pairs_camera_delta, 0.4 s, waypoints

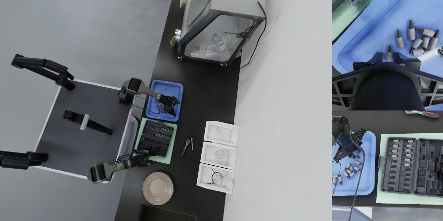R -142 296 1272, 9 -9 99, 99 14 -8, 0. L 20 1 1354, 1 26 97, -64 -74 20, 18. Camera 1337, 1 -26 -97

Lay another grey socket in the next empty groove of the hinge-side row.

R: position x=-3 y=+3 z=+10 rotation rx=-0.6 ry=-1.2 rz=+0.6 | L: position x=-4 y=+3 z=+15 rotation rx=+0.6 ry=-1.6 rz=+0.8 grip=-1
